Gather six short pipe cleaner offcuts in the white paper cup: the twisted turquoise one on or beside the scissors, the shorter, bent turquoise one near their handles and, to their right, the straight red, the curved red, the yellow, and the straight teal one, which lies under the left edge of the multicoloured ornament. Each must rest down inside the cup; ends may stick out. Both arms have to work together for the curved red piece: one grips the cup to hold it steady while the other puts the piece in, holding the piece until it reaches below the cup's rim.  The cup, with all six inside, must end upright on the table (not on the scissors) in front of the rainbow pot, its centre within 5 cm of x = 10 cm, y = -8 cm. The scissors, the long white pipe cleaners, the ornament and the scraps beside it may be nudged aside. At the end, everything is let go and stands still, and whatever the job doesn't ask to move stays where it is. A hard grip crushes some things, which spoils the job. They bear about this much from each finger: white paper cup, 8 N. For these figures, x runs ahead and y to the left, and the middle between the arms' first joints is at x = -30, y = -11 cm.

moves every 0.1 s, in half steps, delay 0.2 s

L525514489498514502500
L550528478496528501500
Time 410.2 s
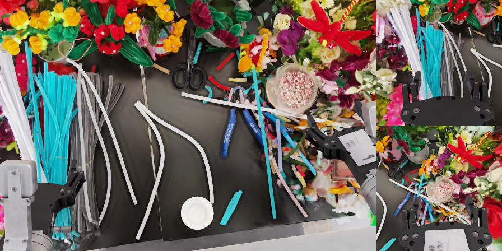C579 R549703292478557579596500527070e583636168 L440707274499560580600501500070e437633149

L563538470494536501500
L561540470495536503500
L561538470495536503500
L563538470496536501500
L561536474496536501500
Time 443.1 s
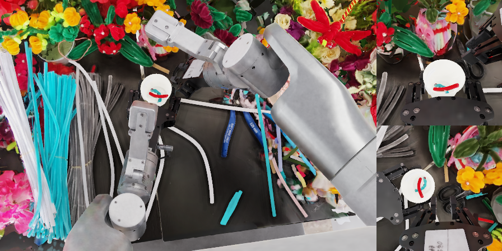C579 R492739320458587525552501585021e567666243 L479746315517531593598500482054e445668204

R592526488516496483500e521506439
R580520486511494484500e517502446
R564516485507496485500e515500458
R539510488504498491500e510500473
R516506493e505500487
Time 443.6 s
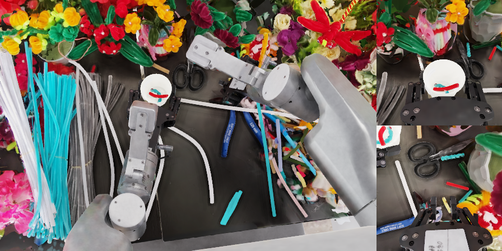C579 R513745319470588536546480586021e572667229 L479746315517531593598500482054e445668204

R505502497
hold
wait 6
R498504500500490500500
R494510501500480500500
R478518508500486500500
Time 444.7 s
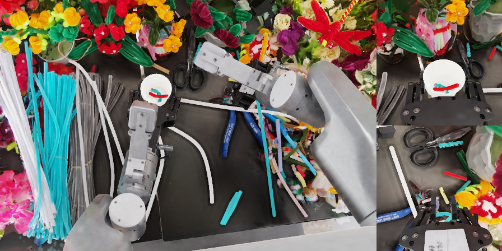C579 R516746318471588537544478587021e573667227 L479746315517531593598500482054e445668204

R461522510
R459530510
R472536508
R492526509
R498512510
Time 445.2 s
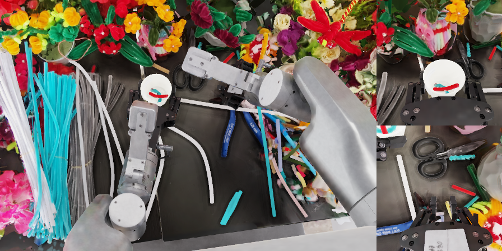C579 R511751319469588535537478590021e570668231 L479746315517531593598500482054e445668204

R505504517
R509502524
R514502513
R516502499
R520504490e524498495
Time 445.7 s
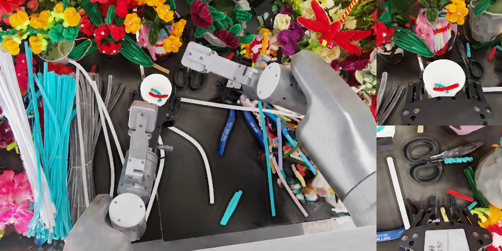C579 R511754323468588535537478590021e568667234 L479746315517531593598500482054e445668204

R523506486e526498491
R516510491500500498479
R507512493500500498479
R503510496500500500489
R500506498
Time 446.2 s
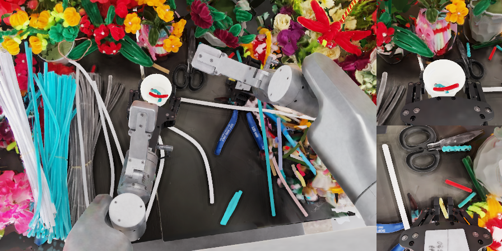C579 R515754322469588535537478590007e572667234 L479746315517531593598500482054e445668204

R501492496
R501478496
R504462493
R508456489
R506474493
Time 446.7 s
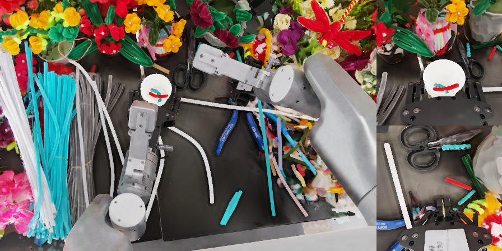C579 R516752321469588535538478590003e573667233 L479746315517531593598500482054e445668204

R502492498
hold
hold
R472488496494508507499
R444476493489514516499
R436472493490512518499
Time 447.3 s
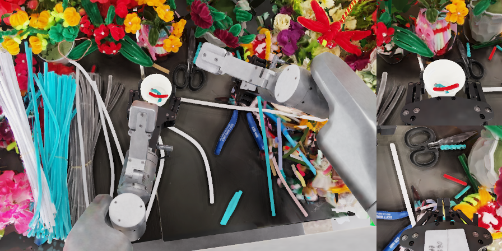C579 R516748320469588535539479590003e575667231 L479746315517531593598500482054e445668204

R440472496490514518499
R433470496487518522499
R440474496490514518499
R440476494488514518499
R434474493485518521499
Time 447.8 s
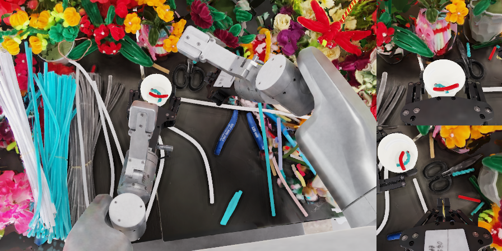C579 R502741318459586530552494585003e567668230 L479746315517531593598500482054e445668204

R445478497490514518499e479500504
R450482496490516518499e483500503
R448482495486518520499
R430488492488514518499
R428500493494510511499
